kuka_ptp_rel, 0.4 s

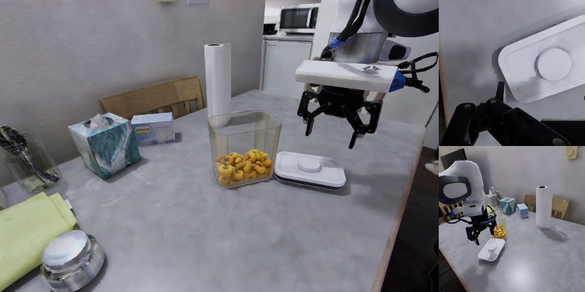R joints -13 8 9 -140 -1 148 82, 482 -30 113, 0 1 -100, 100 5 0, 87. Camera 372 433 357, 60 -61 -52, -73 -69 -3

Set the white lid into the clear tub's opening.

PTP_REL {A1 0.07, A2 1.78, A3 -0.22, A4 0.11, A5 -0.45, A6 1.63, A7 0.27}
